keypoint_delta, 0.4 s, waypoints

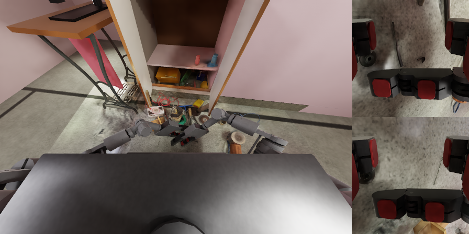R 13 867 271, -64 75 -19, -73 -66 -14, 106. L 73 859 375, 66 73 19, 73 -68 10, 106. Base. Camera 931, 0 84 54, 100 0 0

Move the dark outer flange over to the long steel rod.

R500502501497497499504503500 L503504499499501501500501501 B500500500
